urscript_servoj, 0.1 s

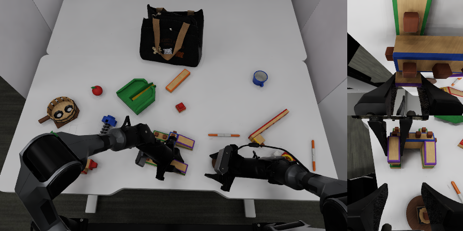R joints 8 87 -19 -90 -37 35, 200 -128 74, 20 68 -71, 96 -27 1, 59. L joints -42 109 -56 -56 37 -70, 204 -20 48, -17 -55 -82, 96 -27 -1, 31. Camera -3 -9 848, 44 1 -90, 3 -100 0
servoj([0.1393, 1.5251, -0.3303, -1.5665, -0.6466, 0.6067]) # right
rq_move(105) # right
servoj([-0.7385, 1.8991, -0.9782, -0.9801, 0.6466, -1.2229]) # left
rq_move(176) # left

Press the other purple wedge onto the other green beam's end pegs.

servoj([-0.7282, 1.9168, -0.9690, -0.9964, 0.6388, -1.2140]) # left
rq_move(255) # left
